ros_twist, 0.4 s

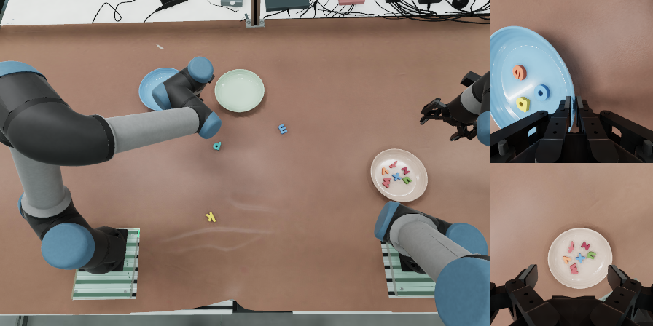R 330 -518 255, 0 0 -100, -58 -82 0, 85. L 566 288 58, 21 38 -90, -45 -78 -44, 6. Camera -50 36 1046, 33 2 -94, 0 -100 -2

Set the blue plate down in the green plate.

right_twist: {linear: {x: 0.000, y: 0.000, z: 0.000}, angular: {x: 0.00, y: 0.00, z: 0.00}}
right_gripper: {position: 0.085}
left_twist: {linear: {x: 0.001, y: -0.040, z: 0.063}, angular: {x: 0.00, y: 0.00, z: 0.00}}
left_gripper: {position: 0.000}
